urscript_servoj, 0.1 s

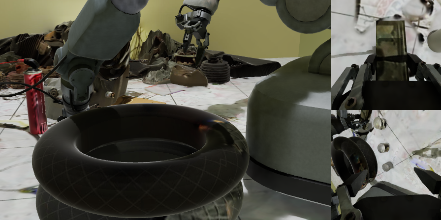R joints -20 38 -50 115 134 -26 42, 288 -13 237, -2 53 -85, 4 -84 -53, 101. L joints 35 -44 33 -64 -41 23 17, 487 289 24, 36 -28 -89, -60 -80 0, 55. Camera -277 1074 475, 49 -82 -31, -86 -51 0
servoj([-0.3531, 0.6598, -0.8682, 2.0091, 2.3376, -0.4609, 0.7289]) # right
rq_move(0) # right
servoj([0.6140, -0.7677, 0.5778, -1.1097, -0.7170, 0.4018, 0.3016]) # left
rq_move(116) # left

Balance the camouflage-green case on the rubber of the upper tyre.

servoj([0.6152, -0.7299, 0.5619, -1.1747, -0.7331, 0.4310, 0.2882]) # left
rq_move(165) # left
